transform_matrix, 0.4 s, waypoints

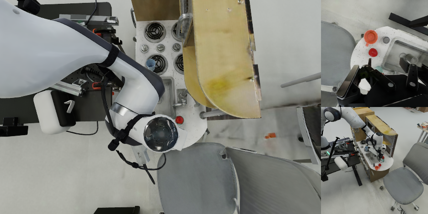R 563 -319 164, -4 -3 -100, -39 92 -1, 75. Camera 574 -288 781, 1 11 -99, 100 -1 1
matrix: -0.919 -0.393 -0.040 0.563 -0.392 0.919 -0.027 -0.319 0.047 -0.009 -0.999 0.164; gripper: 0.075

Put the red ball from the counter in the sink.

matrix: -0.871 -0.490 -0.004 0.593 -0.490 0.871 0.005 -0.345 0.002 0.006 -1.000 0.052; gripper: 0.076
